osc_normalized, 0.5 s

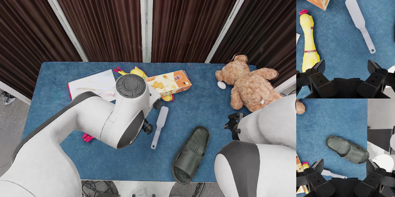R 330 -253 304, 2 0 -100, -100 2 -2, 85. L 415 42 178, 0 0 -100, -67 -74 0, 85. Camera 232 -6 890, 37 1 -93, 5 -100 0

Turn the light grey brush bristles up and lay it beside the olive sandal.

[0.000, 0.000, 0.000, 0.000, 0.000, 0.000, -1.00, 0.144, -0.355, -0.257, -0.011, 0.002, 0.341, -1.00]
